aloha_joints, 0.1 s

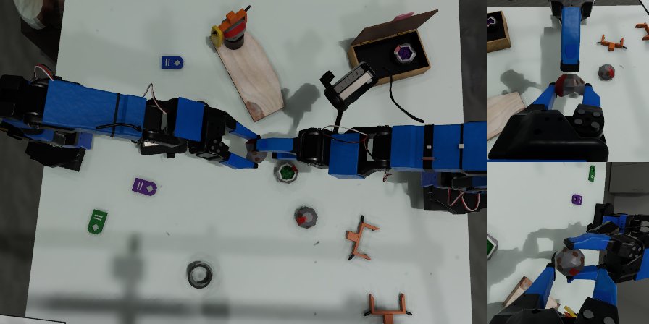R joints 4 -10 43 5 4, 0 -34 135, -1 80 -60, -2 60 80, 45. L joints -9 -1 23 13 -87, 1 6 119, 2 -82 -57, -100 -3 1, 35. Camera -118 1 722, 16 2 -99, 12 -99 0
[-0.158, -0.026, 0.403, 0.226, -1.514, 0.31, 0.070, -0.181, 0.747, 0.081, 0.071, 0.40]

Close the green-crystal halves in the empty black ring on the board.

[-0.156, -0.028, 0.404, 0.217, -1.514, 0.00, 0.070, -0.133, 0.757, 0.000, 0.078, 0.40]
